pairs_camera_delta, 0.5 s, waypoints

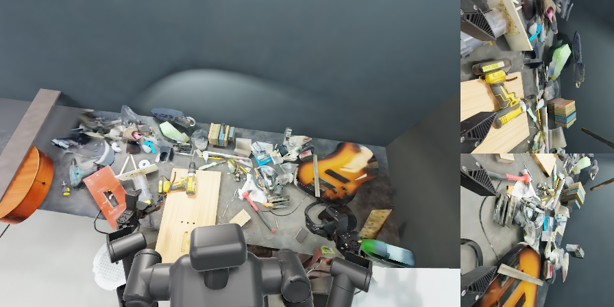R 401 269 1100, -31 -41 85, 93 -33 18, 108. L -374 185 1136, 21 -46 86, 97 23 -12, 108. Camera 1308, 0 -44 -90

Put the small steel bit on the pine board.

R: position x=-16 y=+7 z=+16 rotation rx=-4.7 ry=+2.4 rz=+0.4 grip=-62
